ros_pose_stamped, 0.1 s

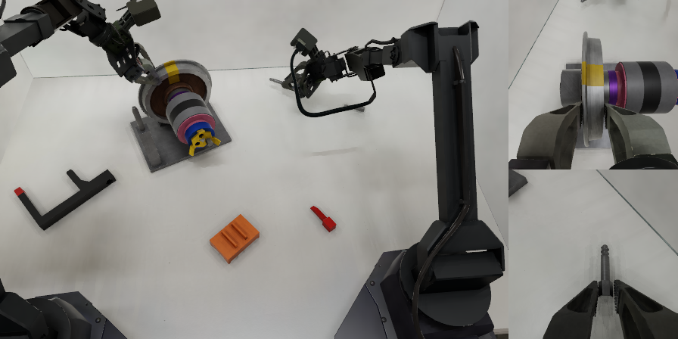R 601 -194 40, 46 63 -63, 80 -60 -1, 12. L 514 124 182, 13 -47 -87, -95 -30 1, 23. Camera -119 -3 715, 56 -8 -83, -15 -99 -1
right_pose: {position: {x: 0.6012, y: -0.1937, z: 0.0397}, orientation: {x: -0.808, y: -0.403, z: -0.382, w: 0.197}}
right_gripper: {position: 0.0124}
left_pose: {position: {x: 0.5140, y: 0.1242, z: 0.1817}, orientation: {x: 0.780, y: -0.571, z: 0.201, w: 0.156}}
left_gripper: {position: 0.0232}

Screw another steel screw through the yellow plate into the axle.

right_pose: {position: {x: 0.6022, y: -0.1927, z: 0.0474}, orientation: {x: -0.806, y: -0.403, z: -0.386, w: 0.196}}
right_gripper: {position: 0.0000}
left_pose: {position: {x: 0.5152, y: 0.1251, z: 0.1798}, orientation: {x: 0.780, y: -0.573, z: 0.200, w: 0.152}}
left_gripper: {position: 0.0005}
